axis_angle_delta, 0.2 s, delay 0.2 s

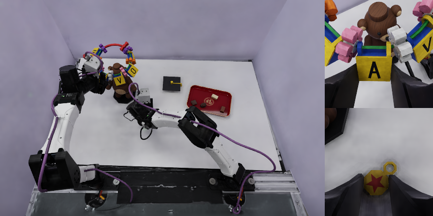R 386 105 19, 86 6 -51, 7 -100 0, 35. L 393 277 255, 84 -38 -38, -45 -89 -11, 43. Camera -172 12 949, 52 0 -86, -1 -100 0

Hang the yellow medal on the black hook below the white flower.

right position: -2.3 -0.4 3.2; rotation: -0.13 -0.34 0.93 8.1; gripper: 2.5
left position: 0.0 0.0 -0.5; rotation: 0.11 -0.99 0.04 0.1; gripper: 0.0
